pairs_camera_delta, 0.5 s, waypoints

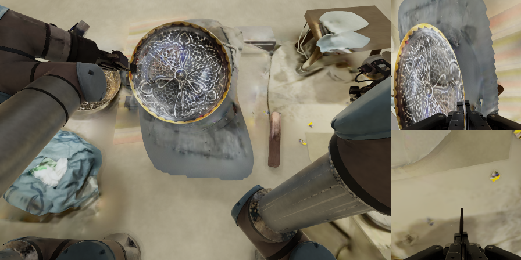R 574 -118 735, 9 2 100, -98 -18 9, 4. L -190 -184 609, 65 4 76, -76 -4 65, 4. Camera 750, 0 -46 -89

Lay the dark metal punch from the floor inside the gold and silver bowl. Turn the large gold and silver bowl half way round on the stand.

R: position x=-112 y=+33 z=-49 rotation rx=+6.6 ry=-0.7 rz=-3.9 grip=-4 | L: position x=+46 y=-99 z=-4 rotation rx=+0.9 ry=+0.9 rz=+42.5 grip=-4
